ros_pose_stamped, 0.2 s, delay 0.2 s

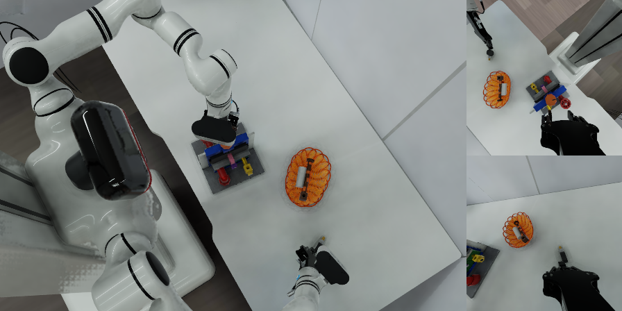R 365 -342 45, 42 35 -83, 23 -93 -27, 0. L 305 49 208, 0 -1 -100, -73 68 0, 43. Camera 144 -314 1347, 13 24 -96, 87 -49 -1
right_pose: {position: {x: 0.3654, y: -0.3421, z: 0.0451}, orientation: {x: -0.954, y: -0.082, z: -0.237, w: 0.164}}
right_gripper: {position: 0.0000}
left_pose: {position: {x: 0.3050, y: 0.0495, z: 0.2083}, orientation: {x: 0.398, y: -0.918, z: 0.003, w: 0.003}}
left_gripper: {position: 0.0431}

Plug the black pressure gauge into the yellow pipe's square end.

right_pose: {position: {x: 0.3647, y: -0.3337, z: 0.0492}, orientation: {x: -0.967, y: 0.050, z: -0.180, w: 0.176}}
left_pose: {position: {x: 0.3073, y: 0.0619, z: 0.2142}, orientation: {x: 0.400, y: -0.917, z: 0.002, w: 0.002}}
left_gripper: {position: 0.0433}
